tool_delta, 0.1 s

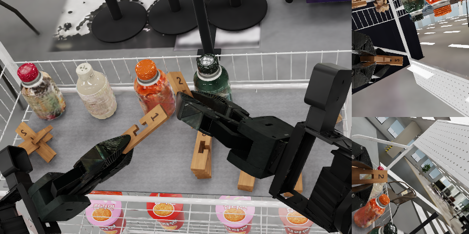R -83 522 419, -70 9 71, 57 66 49, 24. L -189 570 385, 85 -37 37, -23 -90 -38, 8. Camera 733, -16 79 59, 98 19 0

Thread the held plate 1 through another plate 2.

R492493505502499501476 L500500500500500500492
